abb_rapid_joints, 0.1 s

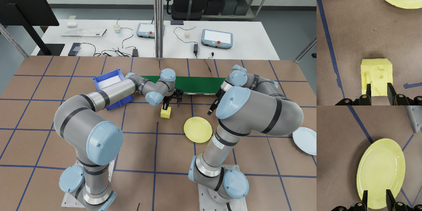R joints 68 -71 103 -83 -79 104, 426 -343 100, -49 41 -77, -59 49 64, 30. L joints -121 -114 -95 -61 89 69, 459 -60 103, 0 0 -100, -98 18 0, 28. Camera -93 -31 1028, 52 2 -85, 3 -100 -1
T_ROB_R: MoveAbsJ [68.4,-71.4,103.0,-83.5,-79.2,103.9], vmax, fine, tool0;
T_ROB_R: g_MoveTo 29.7;
T_ROB_L: MoveAbsJ [-120.8,-113.8,-95.2,-61.5,89.3,69.2], vmax, fine, tool0;
T_ROB_L: g_MoveTo 28.0;

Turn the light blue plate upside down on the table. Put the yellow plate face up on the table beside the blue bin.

T_ROB_R: MoveAbsJ [68.3,-71.5,103.0,-83.5,-79.3,103.9], vmax, fine, tool0;
T_ROB_L: MoveAbsJ [-120.9,-113.6,-95.0,-61.6,89.4,69.1], vmax, fine, tool0;
T_ROB_L: g_MoveTo 27.9;
